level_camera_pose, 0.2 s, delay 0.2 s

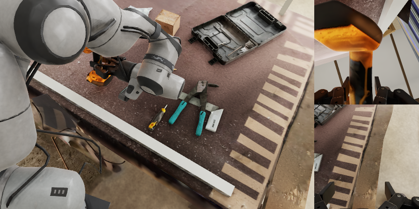R 552 459 190, 17 87 46, 94 -1 -33, 88. L -179 699 592, -88 18 44, -48 -30 -83, 46. Camera 854, 6 86 51, 100 -7 0
R638615298517587546594499467088 L455675398412518544452470417046

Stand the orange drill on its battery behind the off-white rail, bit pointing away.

L456678398412518545452470418006
